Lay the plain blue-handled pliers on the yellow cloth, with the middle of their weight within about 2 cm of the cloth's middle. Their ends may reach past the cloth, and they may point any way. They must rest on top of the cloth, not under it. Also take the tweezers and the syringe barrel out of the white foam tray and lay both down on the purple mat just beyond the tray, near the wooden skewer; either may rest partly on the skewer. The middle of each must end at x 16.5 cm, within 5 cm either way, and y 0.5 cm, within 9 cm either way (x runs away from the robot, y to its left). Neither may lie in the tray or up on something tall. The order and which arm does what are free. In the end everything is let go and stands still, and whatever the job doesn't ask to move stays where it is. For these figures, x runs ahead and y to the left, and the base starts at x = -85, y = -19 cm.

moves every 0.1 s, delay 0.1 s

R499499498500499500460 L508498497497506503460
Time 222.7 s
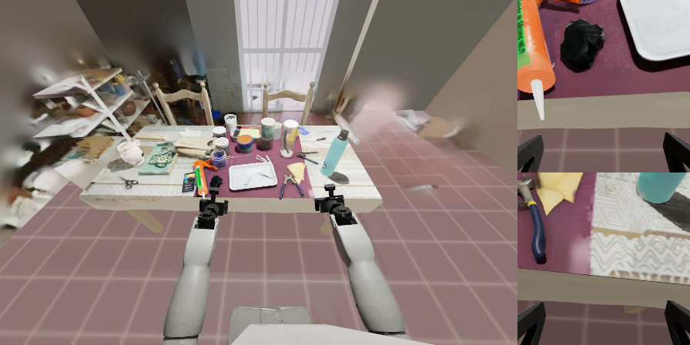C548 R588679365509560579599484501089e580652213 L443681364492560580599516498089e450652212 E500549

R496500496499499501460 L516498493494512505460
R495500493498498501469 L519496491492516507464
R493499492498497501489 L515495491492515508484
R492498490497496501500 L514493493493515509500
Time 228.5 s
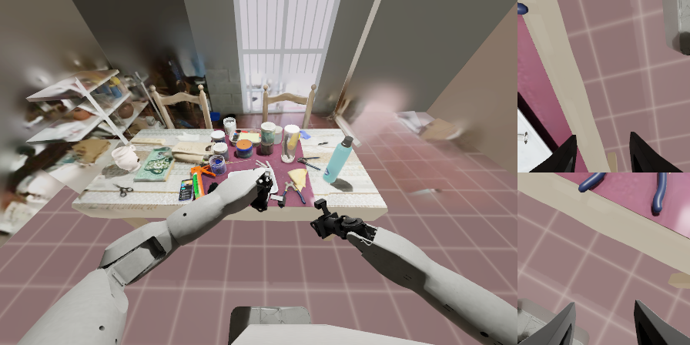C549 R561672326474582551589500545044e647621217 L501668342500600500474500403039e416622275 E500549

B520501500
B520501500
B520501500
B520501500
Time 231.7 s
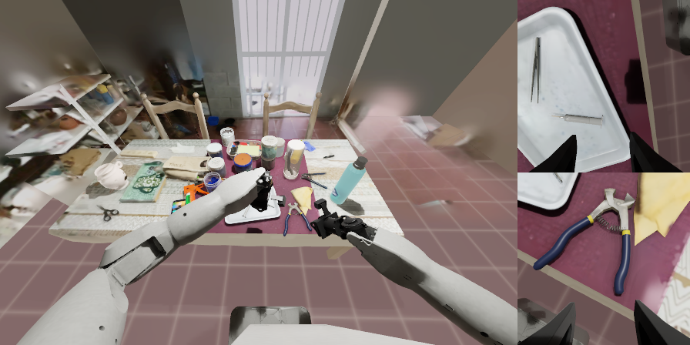C547 R564667330475582551590500544044e649617220 L504663346500600500473500404039e419617280 E500549

B520502500
B520502500
B520502500
B520502500
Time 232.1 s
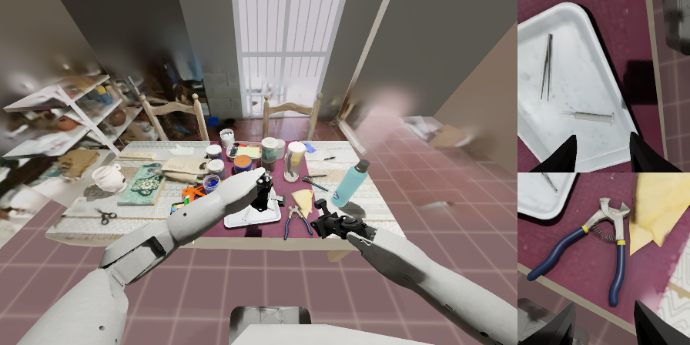C548 R560671329475582551590500544044e645620220 L500667345500600500474500404039e415621278 E500549

B520502500
B520502500
B520502500
B521502500
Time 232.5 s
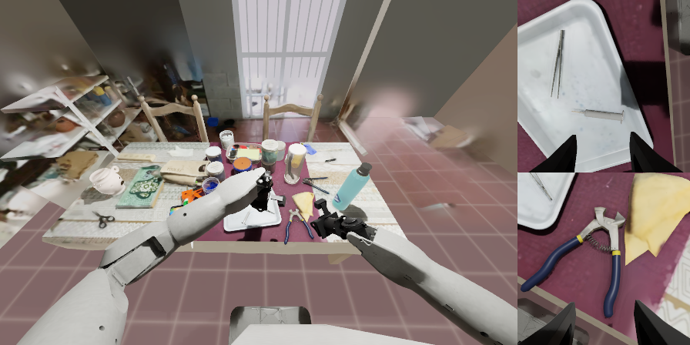C548 R563670329474582551589500546044e650619221 L502666344500600500475500403039e418620276 E500549

B521502500
B521502500
B520502500
B520502500
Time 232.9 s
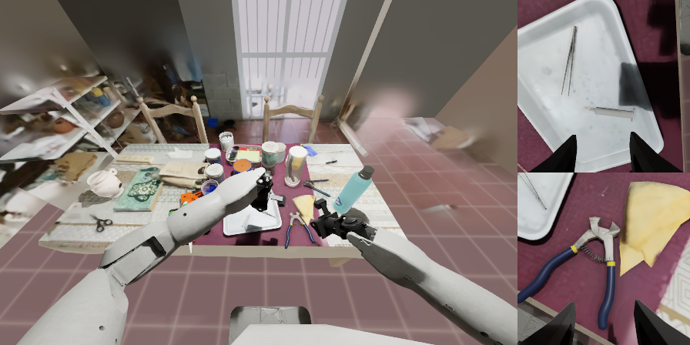C549 R559665327474582551589500545044e645615218 L499662343500600500474500403039e414616276 E500549

B520502500
B520502500
B520502500
B520502500
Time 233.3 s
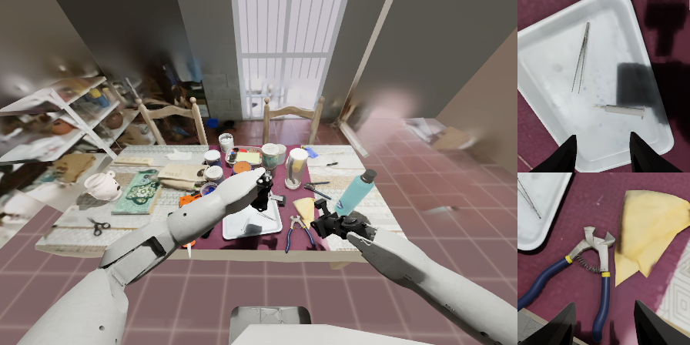C548 R565669328474582551589500546044e652619220 L504665343500600500475500403039e420619275 E500549

B520502500
B521502500
B516502500
B511502500
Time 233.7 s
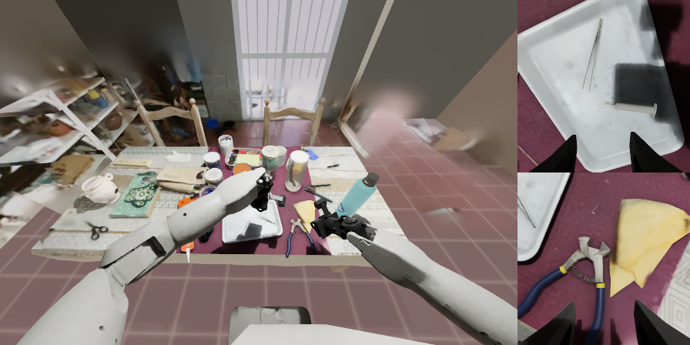C548 R564671325475582551590500544044e649621216 L504667341500600500473500404039e419621275 E500549

B506502500
hold
hold
hold
